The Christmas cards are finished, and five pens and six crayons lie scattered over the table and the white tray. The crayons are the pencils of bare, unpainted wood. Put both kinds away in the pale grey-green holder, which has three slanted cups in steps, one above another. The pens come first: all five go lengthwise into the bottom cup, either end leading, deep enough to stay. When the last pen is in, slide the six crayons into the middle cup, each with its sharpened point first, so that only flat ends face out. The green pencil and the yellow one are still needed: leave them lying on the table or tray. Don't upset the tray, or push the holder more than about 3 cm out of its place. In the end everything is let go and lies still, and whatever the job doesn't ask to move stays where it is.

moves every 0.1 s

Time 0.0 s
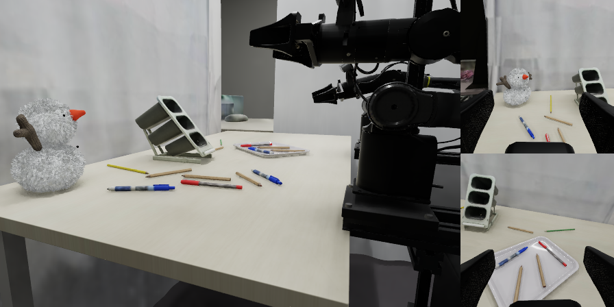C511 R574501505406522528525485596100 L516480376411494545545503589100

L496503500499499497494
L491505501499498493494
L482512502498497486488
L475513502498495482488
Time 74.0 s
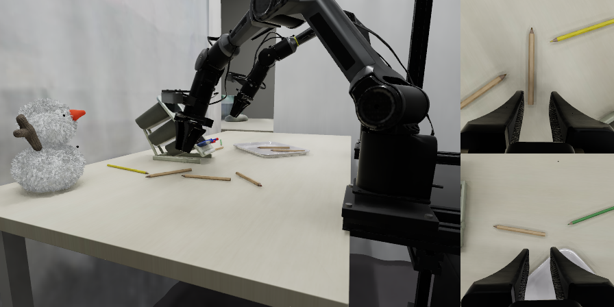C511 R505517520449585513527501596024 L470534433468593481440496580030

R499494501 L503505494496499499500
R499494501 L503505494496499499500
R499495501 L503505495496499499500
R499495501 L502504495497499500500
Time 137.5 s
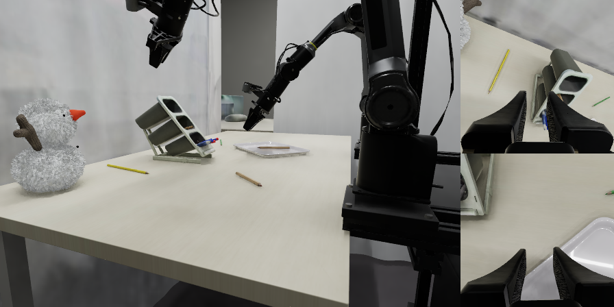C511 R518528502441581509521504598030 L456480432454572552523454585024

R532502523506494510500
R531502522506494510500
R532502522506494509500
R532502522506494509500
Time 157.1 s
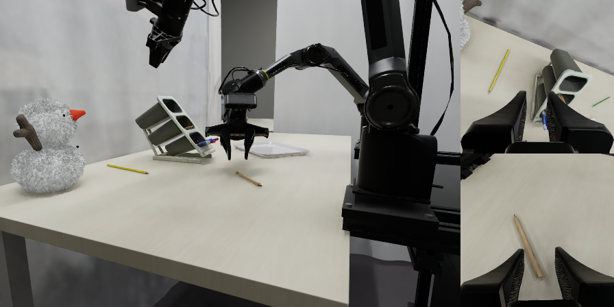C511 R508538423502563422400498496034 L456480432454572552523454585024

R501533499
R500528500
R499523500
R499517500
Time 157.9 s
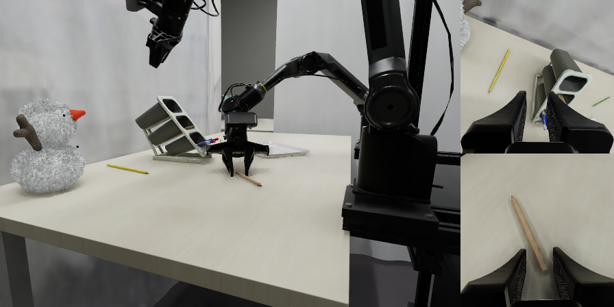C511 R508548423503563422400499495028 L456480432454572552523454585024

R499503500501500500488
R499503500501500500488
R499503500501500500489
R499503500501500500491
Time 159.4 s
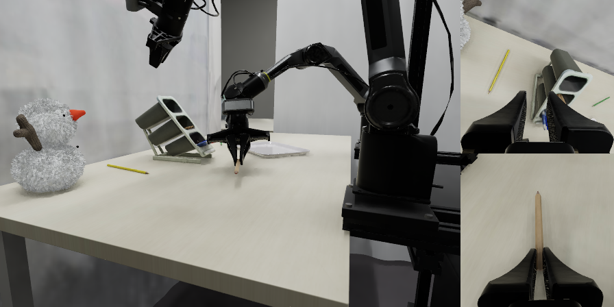C511 R507540425498566425401508510008 L456480432454572552523454585024

R491475517505523491500
R491476518504523491500
R491476520504524492500
R491476521504524492500
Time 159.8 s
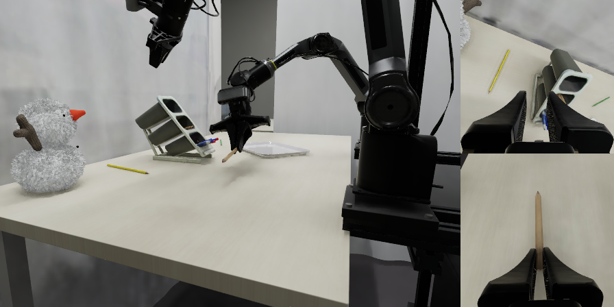C511 R506533429488570430408518534008 L456480432454572552523454585024

R491475522503524493500
R491475523503524493500
R491474525503525494500
R491473526503525494500
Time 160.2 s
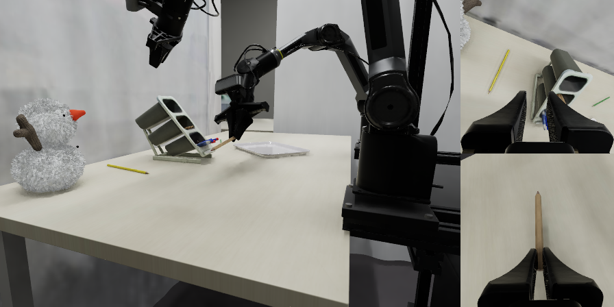C511 R505526435478574436421525556008 L456480432454572552523454585024

R492472527502525495500
R491472529502525495500
R491471530502525495500
R491471530502526495500
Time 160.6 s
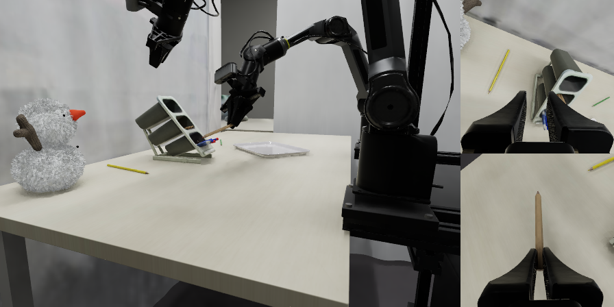C511 R504518442469578445440529575008 L456480432454572552523454585024

R492472529502525496500
R492474528501525496500
R492476528501525496500
R492477527501525495500
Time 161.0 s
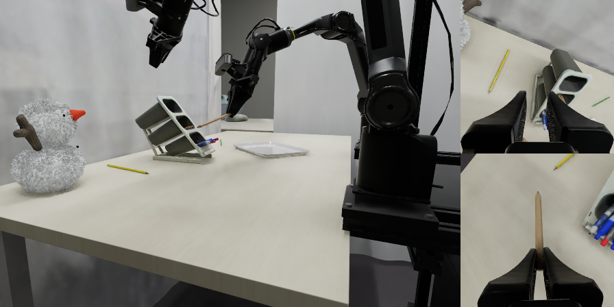C511 R503512450462581456464531588008 L456480432454572552523454585024

R492478526501525495500
R492477524500525495500
R493479523500524495500
R493480522500524495500
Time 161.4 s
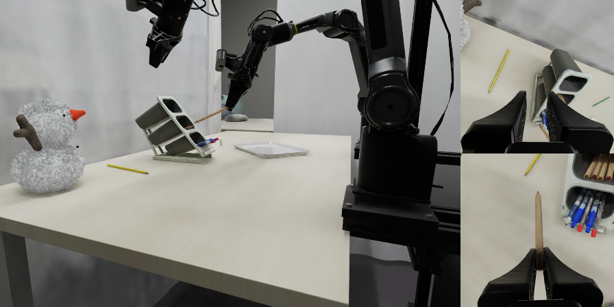C511 R501508456459585467492532594008 L456480432454572552523454585024

R493482521500524495500
R493483520500524495500
R492484519500523496500
R492487518500521497500
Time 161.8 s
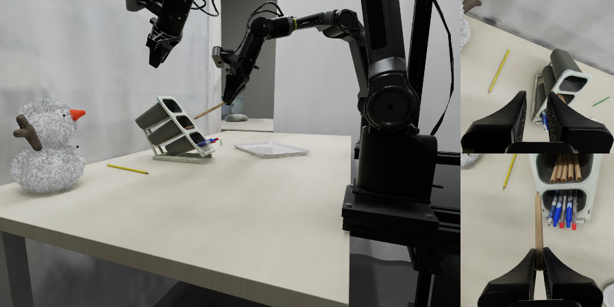C511 R499504462458588478518532593008 L456480432454572552523454585024

R493490515500517498500
R493495512500513499500
R492498510501511499500
R491500509501509499500
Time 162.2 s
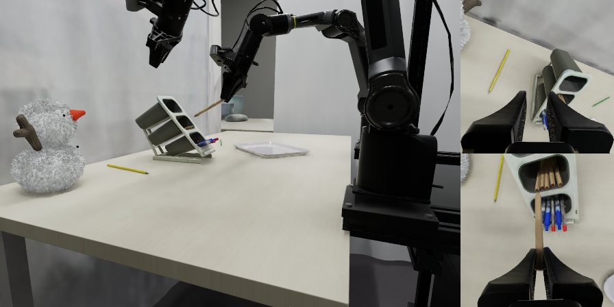C511 R498503465458589484533531589008 L456480432454572552523454585024

R491500509501509499500
R493499508501507500500
R494498506501505501500
R496498504501503501500
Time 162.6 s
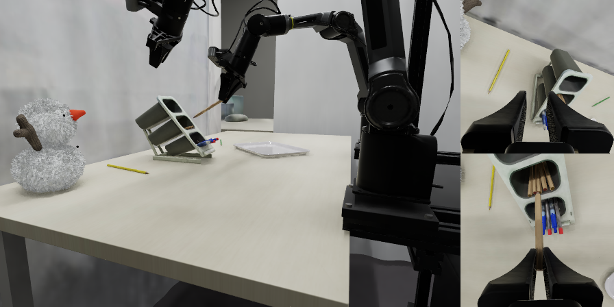C511 R496503467458590487539531587008 L456480432454572552523454585024

R496497503
R497497503
R497498502
R497498502
R497498502
R497498502
R497498503
R497498502
R497498502
R497498502
R497498502
R489504505
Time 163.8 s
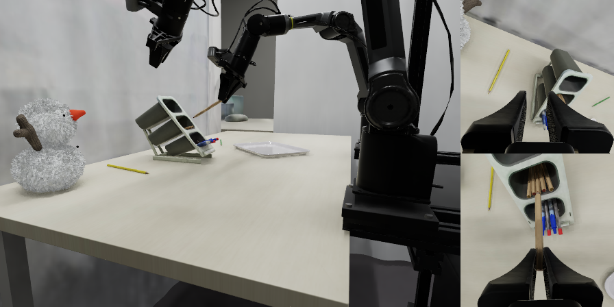C511 R496503467458590488540530587008 L456480432454572552523454585024

R481510507
R471517508
R464520510
R464519510
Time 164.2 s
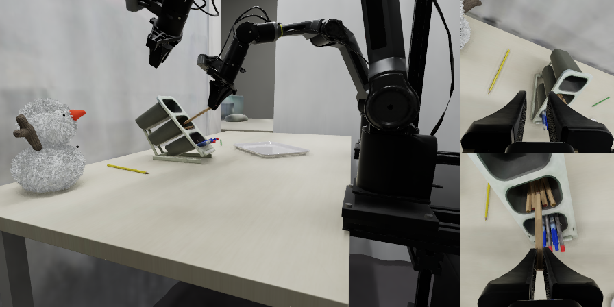C511 R487509469458590489540530587008 L456480432454572552523454585024

R469516509
R475513507
R481509505
R484506504
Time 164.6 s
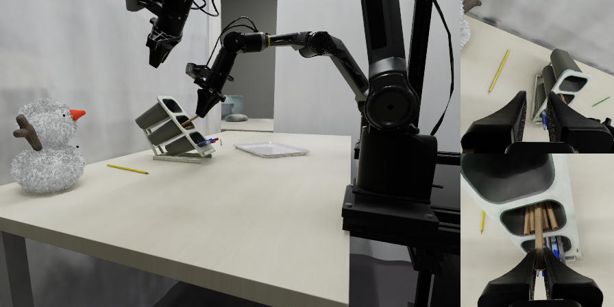C511 R479514471458590489540530587008 L456480432454572552523454585024

R487504504
R489503504
R491502504
R492502503
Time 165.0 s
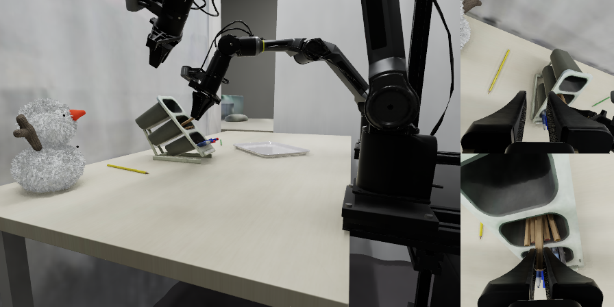C511 R475516472458590489540530587008 L456480432454572552523454585024

R492502503
R492502503
R493501503
R496500503499499501517
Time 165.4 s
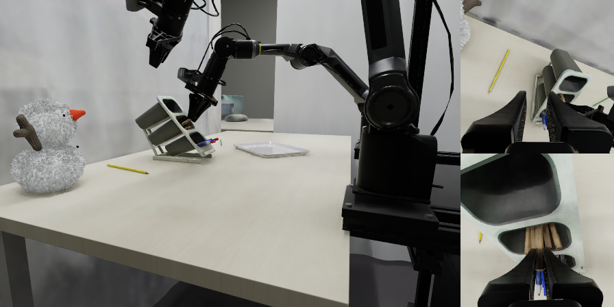C511 R473517473458590489540530587010 L456480432454572552523454585024

R498499503499499501517
R499498502500499501511
R499497502
R499497501
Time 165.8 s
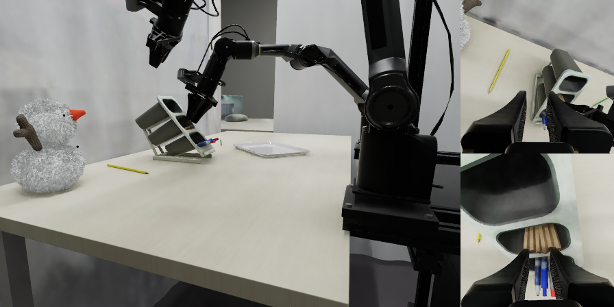C511 R473518473458590489540529587023 L456480432454572552523454585024

R498497501
R498496501
R498496501
R498496501
R498495501
R498495501
R498496501
R498496501
R498495501
R498495501
R498496501
R498496501
R498495501
R498496501
R504486501
R510477501
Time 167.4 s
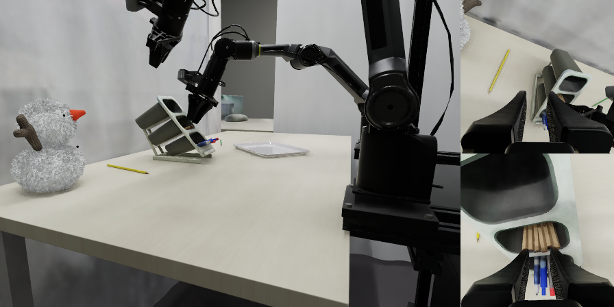C511 R474518473459591489540529587023 L456480432454572552523454585024

R523462500
R533448499
R537446497499500503500
R537449495499500503500
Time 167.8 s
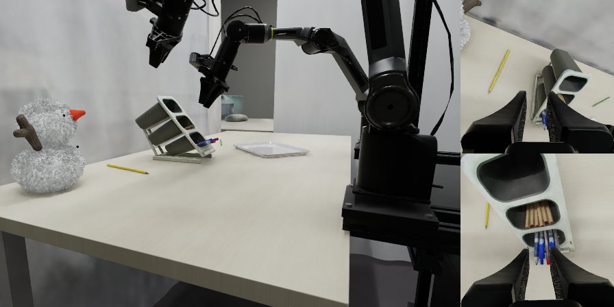C511 R484504472459590488539530587023 L456480432454572552523454585024

R524467496
R513482499
R505493500
R503497501
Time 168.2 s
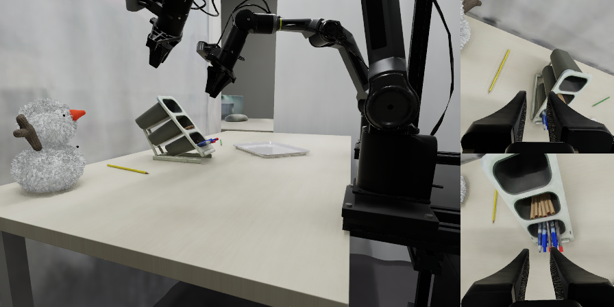C511 R487499471457590488539531587023 L456480432454572552523454585024

R503496501
R503496501
R502496501
R502495501
R502495501
R502495501
R502495501
R502495501
R502495501
R502495501
R502495501
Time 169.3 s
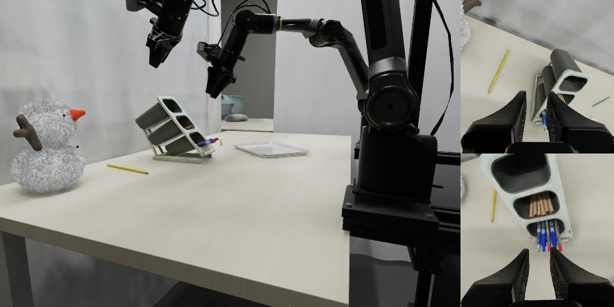C511 R488499471458590488539530587023 L456480432454572552523454585024

R501495501
R501496500
R500498500
hold
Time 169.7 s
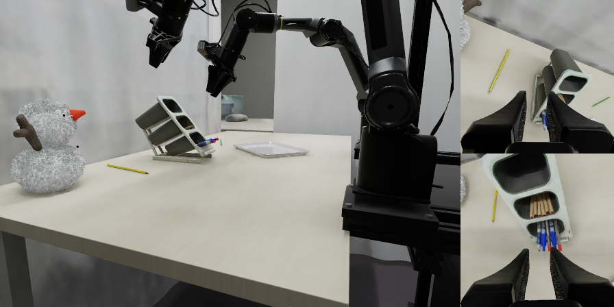C511 R488498472457590488539530587023 L456480432454572552523454585024

hold
hold
hold
hold
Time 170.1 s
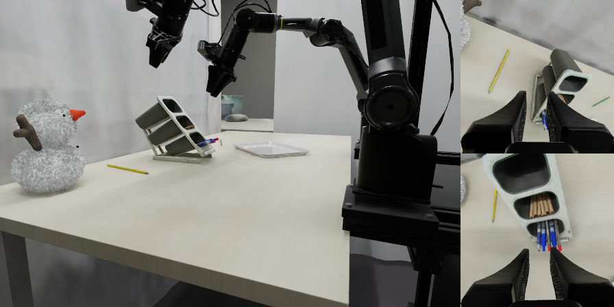C511 R488498472457590488539530587023 L456480432454572552523454585024

done
